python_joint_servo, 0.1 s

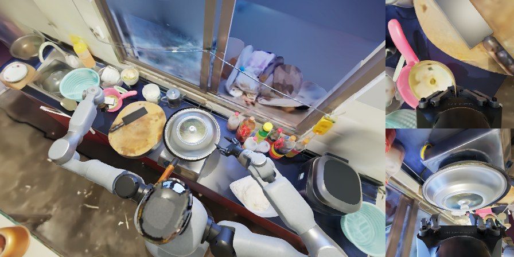R joints -102 -30 77 128 -75 28 10, 407 -33 393, 35 70 -62, -90 44 -1, 61. L joints 150 -8 -108 -77 11 8 71, 362 764 175, 19 28 -94, -89 -36 -29, 4. Camera 4 -78 1365, 37 19 -91, 46 -89 0
right.servo_j([-1.785, -0.531, 1.338, 2.234, -1.304, 0.483, 0.180])
right.gripper.move(0.061)
left.servo_j([2.618, -0.141, -1.888, -1.344, 0.197, 0.134, 1.236])
left.gripper.move(0.004)

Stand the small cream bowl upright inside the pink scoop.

left.servo_j([2.631, 0.025, -1.864, -1.049, 0.154, 0.038, 1.221])
left.gripper.move(0.000)
